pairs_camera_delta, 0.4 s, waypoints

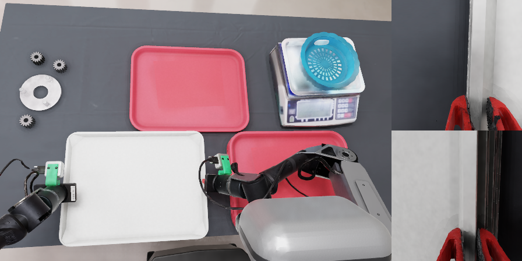R 35 168 925, -51 4 86, 86 11 51, 7. L -399 171 867, -14 -7 99, 99 -1 14, 10. Camera 1010, 13 -27 -95

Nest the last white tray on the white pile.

R: position x=-2 y=+4 z=+5 rotation rx=-0.1 ry=+0.2 rz=+0.3 grip=-7 | L: position x=+0 y=+3 z=+5 rotation rx=-0.2 ry=+0.2 rz=+0.4 grip=-10
